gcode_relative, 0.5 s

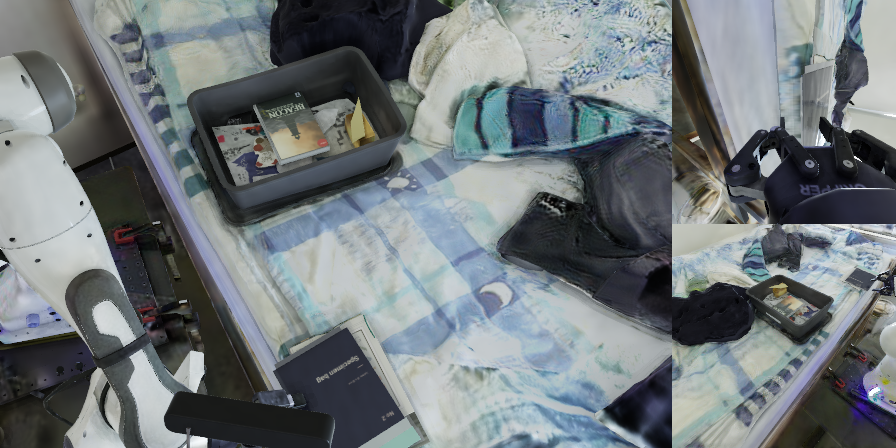R 303 -454 69, 85 0 -52, 52 0 85, 55. Camera 252 -745 1173, 20 45 -87, 92 -40 0

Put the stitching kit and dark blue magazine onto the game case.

G91 G1 X39.6 Y1.2 Z4.2 A0.0 B0.0 C0.0 S44.4
